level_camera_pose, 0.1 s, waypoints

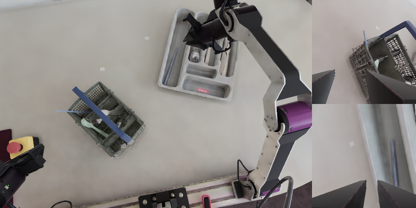R 108 614 395, -51 82 25, 74 57 -37, 14. L -320 544 22, 5 75 66, 88 -35 33, 39. Camera 762, 0 96 26, 100 0 0
R527653349449582525574557463014 L420636255505575566588465533039

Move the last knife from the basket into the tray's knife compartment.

R521652340448583522571556458016 L420636255505575565588466533040
